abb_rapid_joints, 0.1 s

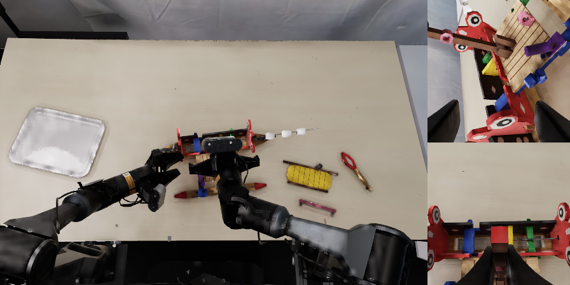R joints 67 88 -56 -55 49 94, 260 -28 193, 75 10 -66, 13 -99 0, 9. L joints -16 86 -16 58 -50 51, 238 86 123, 46 -79 -41, -43 21 -88, 60. Camera 7 2 933, 34 -2 -94, 0 -100 2
T_ROB_R: MoveAbsJ [67.1,87.7,-55.8,-55.4,49.1,94.2], vmax, fine, tool0;
T_ROB_R: g_MoveTo 9.0;
T_ROB_L: MoveAbsJ [-15.6,85.7,-16.2,58.2,-50.3,50.6], vmax, fine, tool0;
T_ROB_L: g_MoveTo 59.7;

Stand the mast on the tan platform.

T_ROB_R: MoveAbsJ [71.0,87.3,-52.5,-57.5,51.2,100.5], vmax, fine, tool0;
T_ROB_R: g_MoveTo 6.6;
T_ROB_L: g_MoveTo 59.9;
